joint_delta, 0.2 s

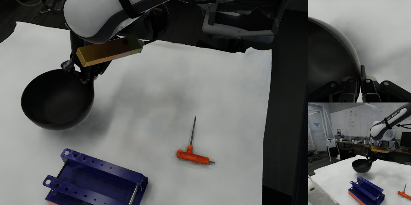R joints 10 33 -9 -92 16 129 22, 713 66 99, 9 16 -98, -49 -85 -18, 6. Camera 372 440 622, 25 -57 -78, -92 -39 0

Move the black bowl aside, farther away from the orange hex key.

R512566498589488471534494
